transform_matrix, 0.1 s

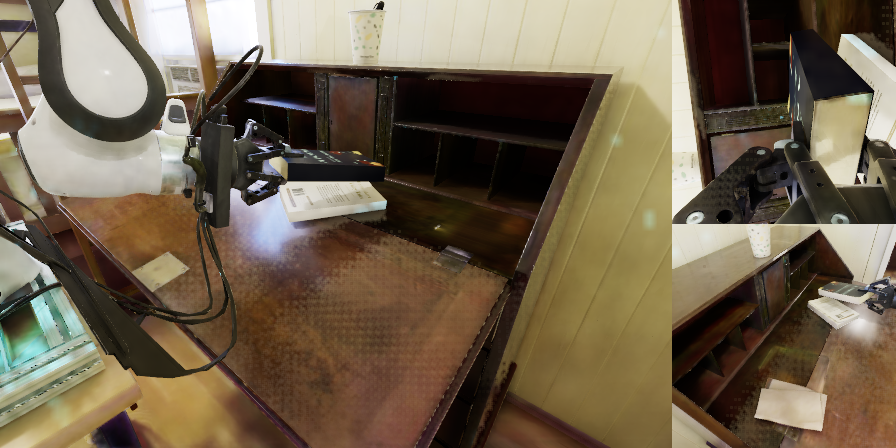R 432 -227 110, 96 -21 -20, -19 7 -98, 30. Camera 71 -657 292, 65 59 -48, 67 -74 -1
matrix: -0.218 -0.189 0.958 0.432 -0.976 0.071 -0.208 -0.227 -0.029 -0.979 -0.200 0.110; gripper: 0.030

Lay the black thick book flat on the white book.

matrix: -0.210 -0.202 0.956 0.460 -0.977 0.073 -0.199 -0.211 -0.030 -0.977 -0.213 0.101; gripper: 0.000
